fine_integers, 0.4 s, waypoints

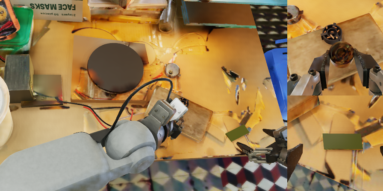R 381 -289 57, 61 26 -75, 38 -92 -1, 99. L 448 -72 70, 44 -56 -70, -75 -66 6, 31. Camera 169 195 847, 39 -21 -90, -9 -98 18
38053,-28946,5701,-27593,-5410,-10341,9916,44823,-7209,6986,23855,-10398,9639,3098

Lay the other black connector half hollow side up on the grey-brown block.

38134,-29217,4571,-27688,-5434,-10264,10040,45195,-7177,5546,24119,-10817,9960,0
